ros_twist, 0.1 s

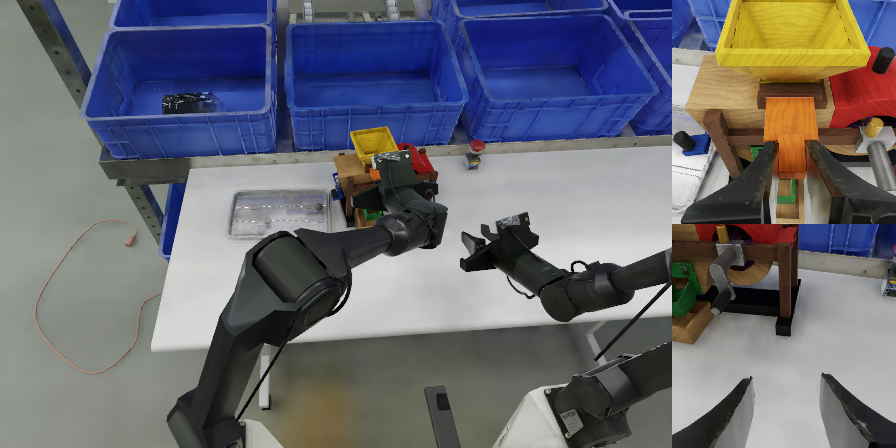R 317 -204 92, 88 26 -40, 28 -96 0, 39. L 416 -31 155, 87 8 -49, 10 -100 1, 16. Camera -137 126 733, 62 -7 -78, -11 -99 0

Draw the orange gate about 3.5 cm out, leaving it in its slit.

right_twist: {linear: {x: 0.000, y: 0.000, z: 0.000}, angular: {x: 0.00, y: 0.00, z: 0.00}}
right_gripper: {position: 0.040}
left_twist: {linear: {x: -0.006, y: 0.003, z: 0.000}, angular: {x: 0.00, y: 0.00, z: 0.00}}
left_gripper: {position: 0.014}
